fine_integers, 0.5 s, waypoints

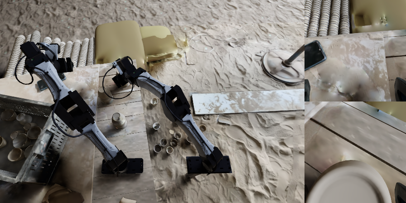R 498 238 58, 53 47 -71, 67 -74 1, 94. L 460 510 215, 67 6 -74, 8 -100 0, 93. Camera -115 50 892, 47 1 -88, -1 -100 -2
49848,23840,5793,-25036,-9653,-10358,9357,46013,50971,21524,-29011,-1166,-11103,9260

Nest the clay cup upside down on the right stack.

48196,22463,7408,-25153,-9661,-10086,9434,46035,50990,21547,-28995,-1160,-11118,9354
